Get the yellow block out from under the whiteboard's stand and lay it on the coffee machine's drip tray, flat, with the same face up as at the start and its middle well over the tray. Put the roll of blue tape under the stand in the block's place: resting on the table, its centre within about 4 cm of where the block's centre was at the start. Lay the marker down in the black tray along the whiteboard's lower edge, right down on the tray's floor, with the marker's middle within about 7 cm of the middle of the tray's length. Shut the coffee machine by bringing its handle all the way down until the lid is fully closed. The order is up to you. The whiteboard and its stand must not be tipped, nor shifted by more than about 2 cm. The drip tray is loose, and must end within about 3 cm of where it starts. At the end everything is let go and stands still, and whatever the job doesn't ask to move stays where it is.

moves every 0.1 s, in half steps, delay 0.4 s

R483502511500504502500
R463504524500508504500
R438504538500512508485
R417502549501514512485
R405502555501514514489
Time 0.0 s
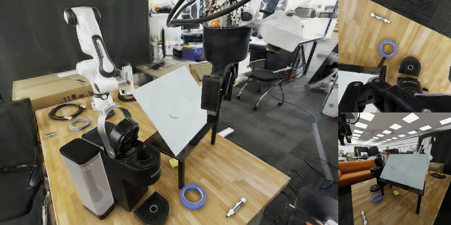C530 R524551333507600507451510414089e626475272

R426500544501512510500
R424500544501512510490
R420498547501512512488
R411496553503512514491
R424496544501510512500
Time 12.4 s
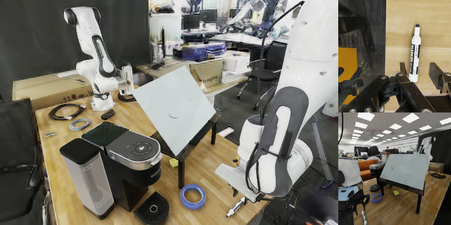C530 R560657355500600500438500578040e582490325

R491500513
R491500513
R494500508
R498502504
hold
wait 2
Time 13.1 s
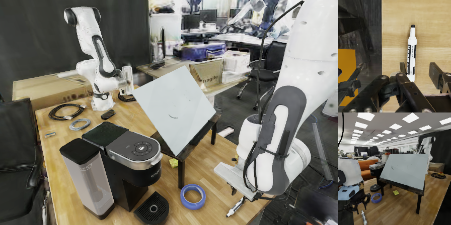C530 R559657357499600500439499579040e582490325

hold
hold
hold
hold
hold
R502512498498502498500
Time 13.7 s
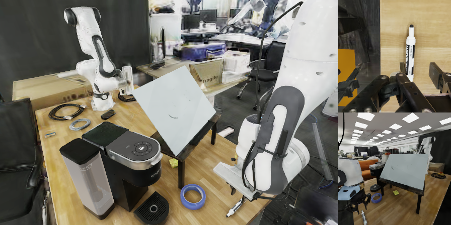C530 R559658357499600500438499579040e582491326

R502524496
R502546496
R500564498
R498572502
R498576504
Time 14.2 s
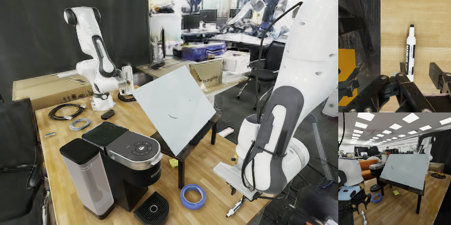C530 R559658357499600500438499579040e582491326

R496568506
R496558506
R494538508
R494520508
R494508508
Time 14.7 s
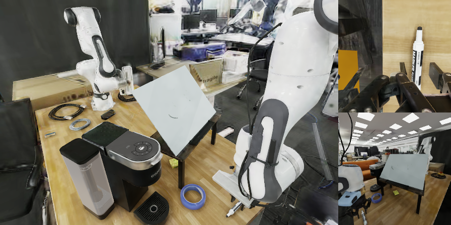C530 R560668356501600498439502579040e577499332

R496500508
R496498506506500502460
R498498504504500502460
R498498504504500502463
R498498502504500502472
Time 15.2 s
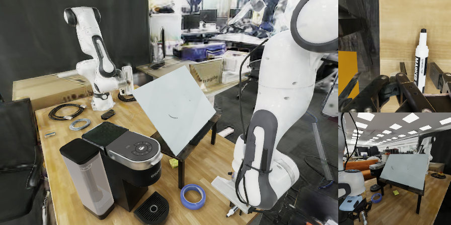C530 R560674356501600497439503579040e573505337

R500498500504500502481
R500498500504500502482
R500498500504500502482
R500498500504500502482
hold
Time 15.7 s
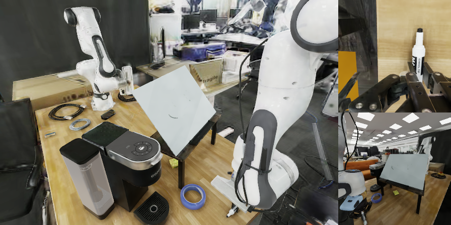C530 R559674356501600498439502579018e573505337

hold
hold
R502498496
R506470492498500498490
R509444487496500496490
R506406504498494496490
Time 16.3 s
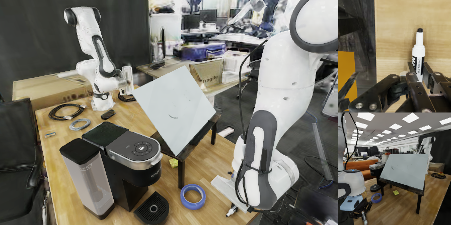C530 R559674357500600499439501579018e573505337

R501374520498488496490
R491354547498484496490
R483346563498482496490
R480346571498482496490
R476350575498482496490
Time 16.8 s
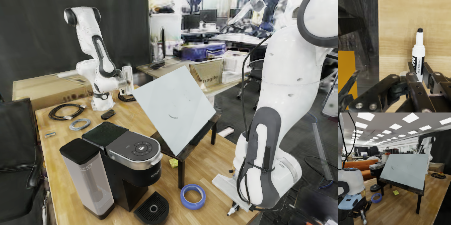C530 R559670357500600499438500579017e575501334

R476356577498482496490
R479362581500482496490
R481366583500484496490
R483368585500484494490
R483370587498484494490
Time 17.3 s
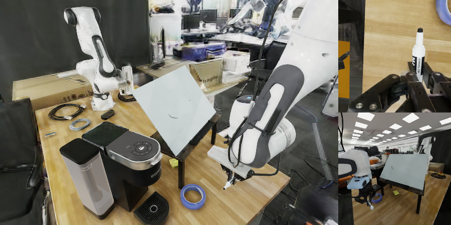C530 R554645369500600500431500572017e587485319

R485372593498484492490
R485396595498484492490
R485422597498486492490
R485446597497488490490
R494470576497492490490
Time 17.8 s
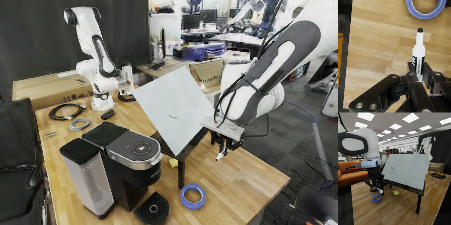C530 R547623384499600500425499566017e595479311

R488484581497492490490
R485488587498492492490
R481486593498492492490
R486486579496494492490
R490502569496496494490
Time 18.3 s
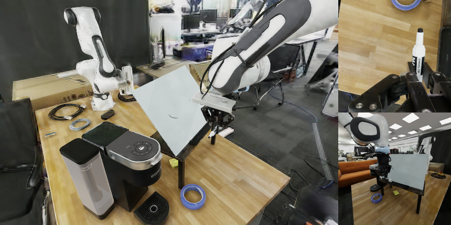C530 R541609398498600501420498560017e595480312

R491516557496498494490
R495524548496498496490
R496524542
R498518538
R500514530
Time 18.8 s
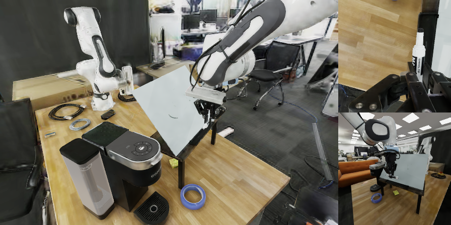C530 R536608408500600501417499556017e590484318

R503512524
R505512518
R505512516498502500490
R505514516
R505510518
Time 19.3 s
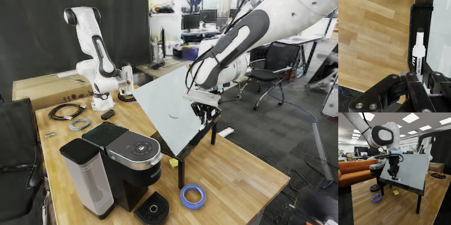C530 R534613414500600501417500555017e586488324

R505506518
R505500518
R505498518
R505496518
R505496518
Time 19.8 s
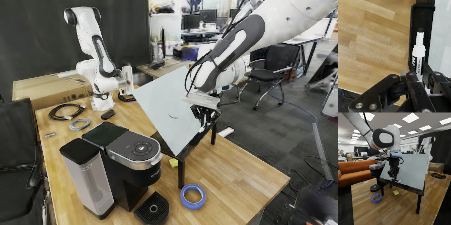C530 R534616414500600500417500556018e585489325

R505496518
R505496518
R505496516
R505498510
R502500504
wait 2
R502498496
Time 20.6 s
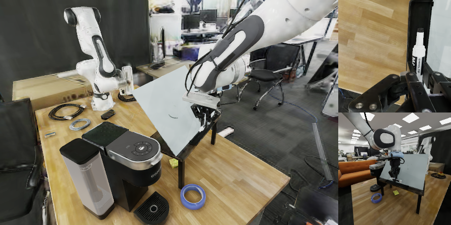C530 R534616416500600500417500556018e585490326

R502498496
R504498496
R504498496
R504498496
R504498496
R504498496
R502510496
R502520496498500500490
R502530496
R500538496498502502490
R496530500
R494518502
R494508504502500504514
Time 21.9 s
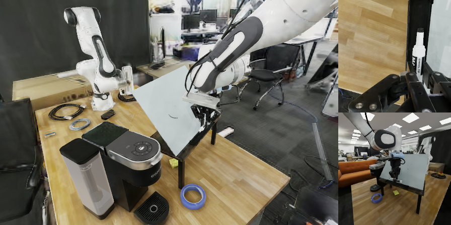C530 R534618416500600500417500556018e584490327

R494502506502500504509
R494500506504500504509
R494500506
R494500504
R494502502
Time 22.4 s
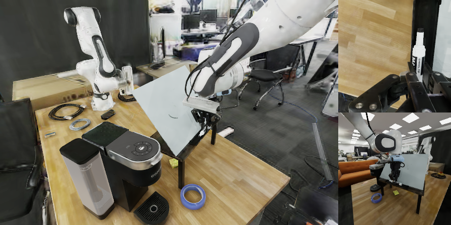C530 R535622415500600498417502556021e584492329

R496502502
R496502502
R496502502
R496502502
R496502502
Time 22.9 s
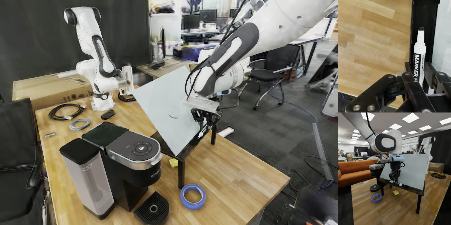C530 R534622415500600498417501556026e584492329

R504480492500502500500
R513456481
R519442473494510508500
R522430463489518517500
R534440458485528525500
R542456458484532529500
R547472453484534529500
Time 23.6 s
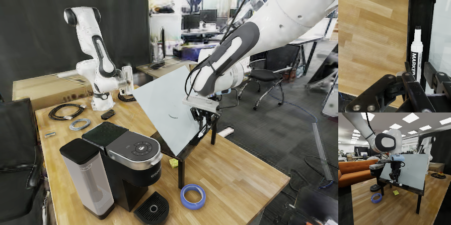C530 R534621416499600499417500556026e584492329

R547482451482534529500
R543486452484536531500
R539486454484536531500
R537488454484536531500
R536490456484536531500
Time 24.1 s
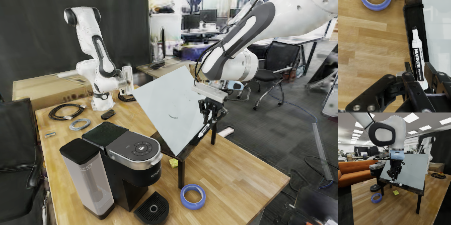C530 R538613413481598494431491572026e591486324

R530500458484536531508
R526508458482536531508
R518520463480534531513
R514528467478534533507
R510530469478534533512
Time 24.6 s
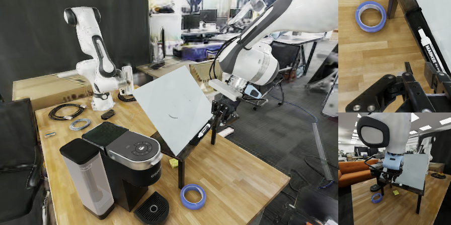C530 R544613409459591491452487587027e597484323

R510534471480534533507
R507538474482534535513
R503542476484536535508
R495550478486536535513
R489558483488536535507
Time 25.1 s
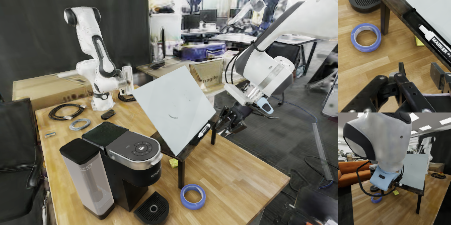C530 R548618405439579494478490597046e601484325

R479570485492538535512
R473580491494538534506
R480560493495526524505
R476564497499524522518
R470564506501524522518
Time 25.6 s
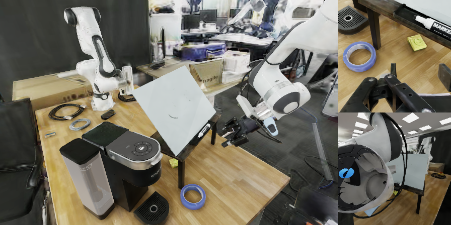C530 R549626403425565505502495600064e602487330

R467560512503524522515
R461570514503524522506
R459578516503526522500
R457580518505526520500
R451584517503520516500
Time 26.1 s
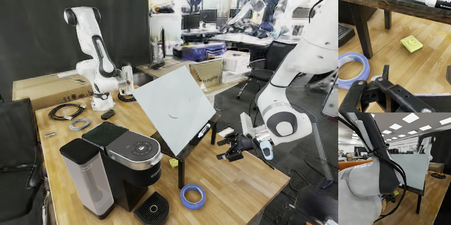C530 R544640401418552522525498597086e601497342

R443584517503514512500
R439578519502508508500
R451556517502504506500
R451546521500502506500
R453538523
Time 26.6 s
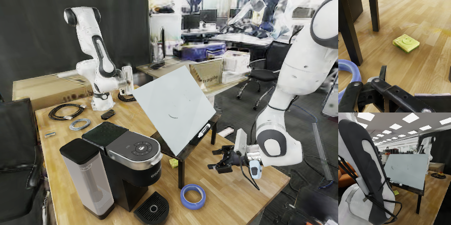C530 R537654402418543537540498592089e599510352

R453532523
R455530519
R461528512500500502500
R468524508
R474520507
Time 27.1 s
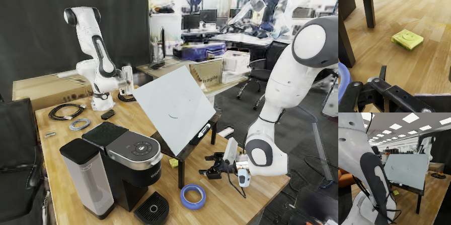C530 R530664405418541540543499590089e596521358

R476516507498500502500
R476514507
R476514507
R476514505
R480514503
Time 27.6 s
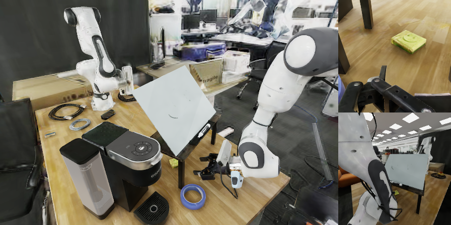C530 R524668408418539541544499590089e593526360

R484512501
R488510499
R490508497
R492506496
R492506496
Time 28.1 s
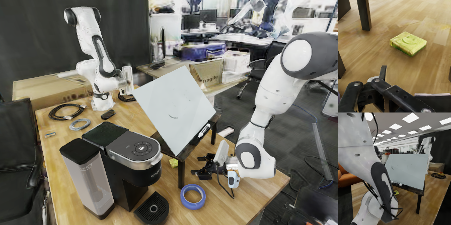C530 R522669410417538542545499589089e592529360

R496504498
hold
R504502502
R504502502
R504502502
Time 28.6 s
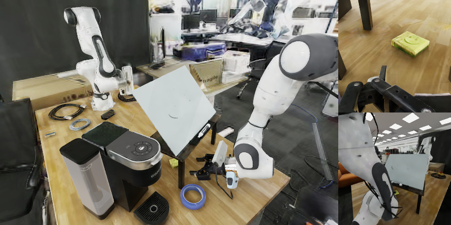C530 R520670409417538541544499590089e591529360

R504502500
hold
hold
hold
R488506507
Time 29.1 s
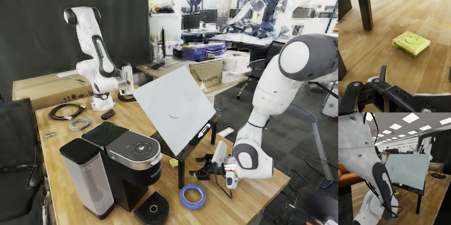C530 R520670409417538541544499590089e591530360

R473508514496502502500
R449512527
R430516534496502502500
R422516536
R420516537
R426514538
R432512540
R442510537
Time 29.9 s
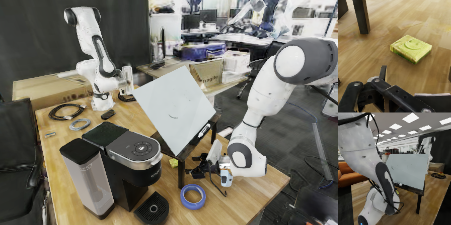C530 R514671413417538541545501589089e588532360

R450508533
R469508524
R483508517
R495506510
R500506508
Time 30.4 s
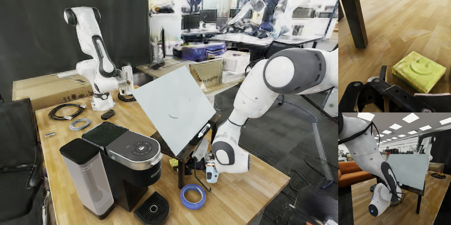C530 R500672419417539541545502589089e581537359

R502504506500504500460
R502502506500504500460
R500500504500502500460
R502502500500500500460
R502502500500500500460
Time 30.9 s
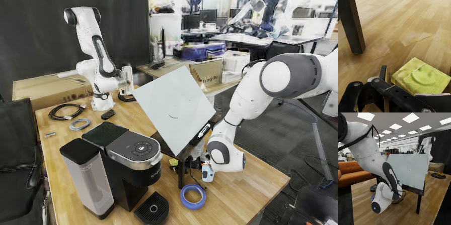C530 R497673420417538541545502589089e580540359

R502502500500500500460
hold
hold
hold
hold
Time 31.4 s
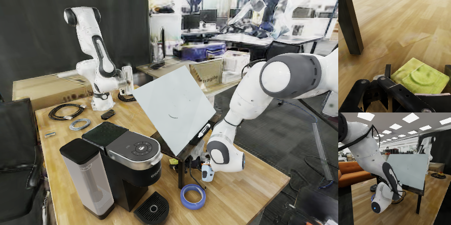C530 R497673421418538542546502589078e580540359

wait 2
R522486491504500504490
R543468482506500506490
R568468466506496506490
R587466451506494504490
R581466449506492504490
R585460445506494502490
R587452441506494502490
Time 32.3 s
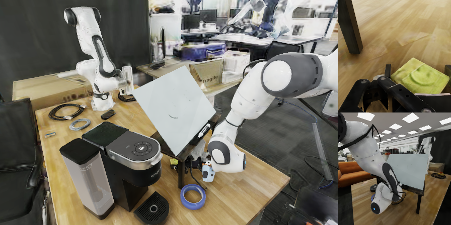C530 R498673421418538542546502589078e581540359

R585446441504494504490
R583434437504494504490
R581426435504496504490
R580420431506496504490
R559428443506496506490
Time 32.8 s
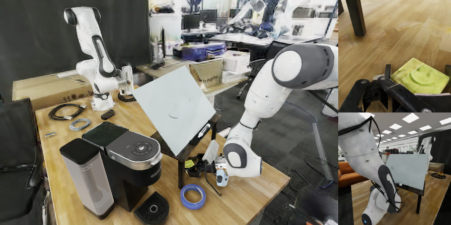C530 R513672414417537542546501589078e589534361

R540424434504498506490
R522420423504502506490
R511416413504504504490
R501414408504504502490
R495416406506502502490
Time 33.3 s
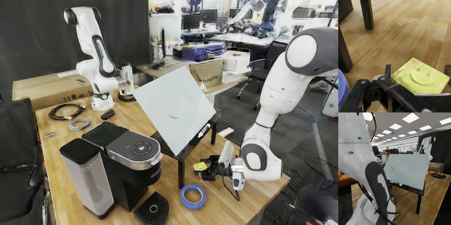C530 R526667406417537542546501589078e595525360

R491418406506500500490
R494428426506500500490
R486434427508498500490
R478436425508496502490
R469438418508494502490
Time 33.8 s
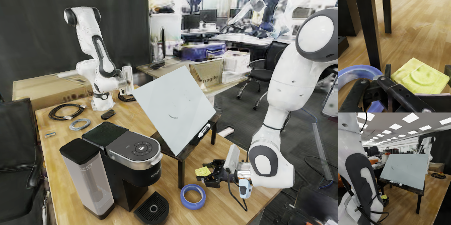C530 R526660390417538542546502589078e596517356

R474444431506494502490
R464454436506490500490
R455462440504484502490
R444470437504480502490
R453476447504482500490
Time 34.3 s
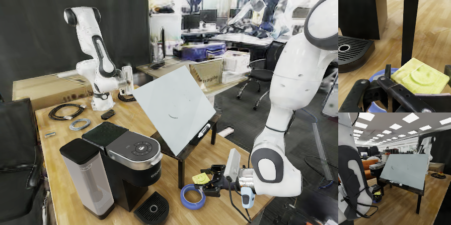C530 R521654376416539539542501591078e594511351

R445484449502478500490
R437488453502472500490
R425490454500466502490
R436492464500472502490
R430502466498472502490
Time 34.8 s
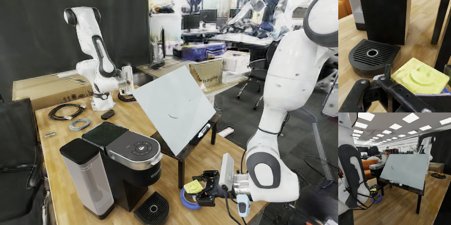C530 R511651364413538530533501594078e589509348

R424510464498472500490
R420514462498472500490
R438510473498480500490
R445516481498484500490
R451518491498490500490
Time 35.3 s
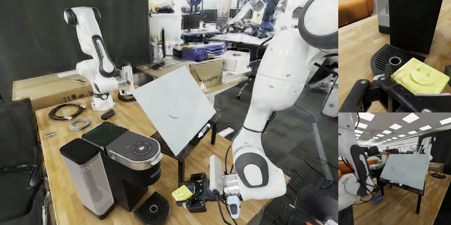C530 R500651356409538516517500599078e583510347

R454520495498492500490
R458520494498492500490
R464516494498494500490
R470514496
R474510499
